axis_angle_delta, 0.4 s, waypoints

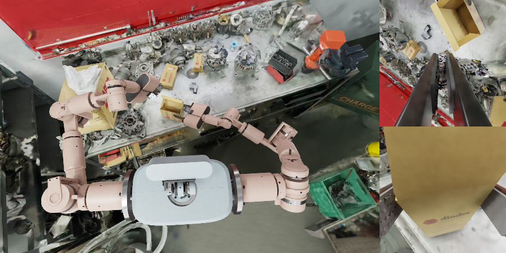R 484 13 108, 48 75 -46, 84 -53 0, 73. L 494 116 332, 37 -34 -86, -49 72 -49, 7. Camera -29 -20 1253, 34 -2 -94, -6 -100 0

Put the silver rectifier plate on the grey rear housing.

right position: 0.2 -0.1 -0.5; rotation: -0.32 -0.72 -0.62 0.1; gripper: 3.2
left position: 1.7 1.2 -1.1; rotation: -0.28 -0.06 0.96 11.1; gripper: 0.0
